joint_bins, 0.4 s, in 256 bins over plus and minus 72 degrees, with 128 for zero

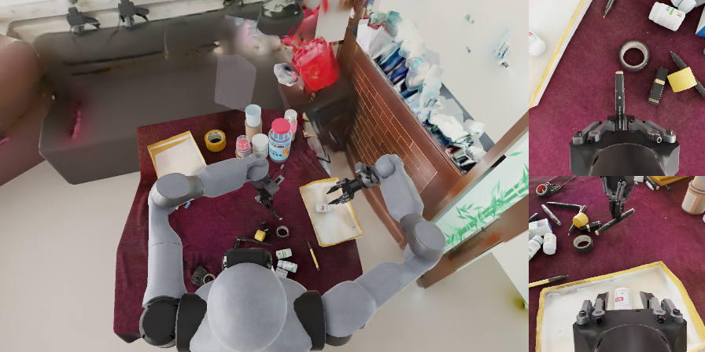R joints 15 33 -58 56 37 7 -84, 532 -330 109, 1 63 -78, 100 -3 -1, 52. L joints 148 81 -94 -65 -24 -1 61, 524 -72 55, -7 -18 -98, -65 76 -9, 14. Camera -128 -25 1313, 54 -2 -84, -3 -100 0

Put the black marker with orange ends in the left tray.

132 128 122 128 131 129 129 147 126 127 127 127 127 128 130 5
